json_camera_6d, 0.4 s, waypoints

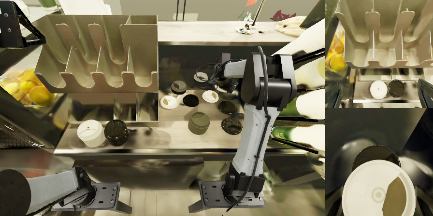R 358 -134 778, 46 9 88, 74 52 -43, 91. L -297 -139 261, -2 -20 98, 100 -1 2, 98. Camera 548, 1 -66 -75
{"right": {"position": [0.358, -0.134, 0.778], "rotation": [0.498, -0.850, -0.170, 0.737, 0.518, -0.434], "gripper": 0.091}, "left": {"position": [-0.297, -0.139, 0.261], "rotation": [-0.006, -0.979, -0.202, 1.000, -0.010, 0.020], "gripper": 0.098}}

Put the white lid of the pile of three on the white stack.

{"right": {"position": [0.344, -0.124, 0.762], "rotation": [0.478, -0.864, -0.159, 0.758, 0.498, -0.421], "gripper": 0.084}, "left": {"position": [-0.297, -0.139, 0.261], "rotation": [-0.006, -0.980, -0.200, 1.000, -0.010, 0.021], "gripper": 0.098}}
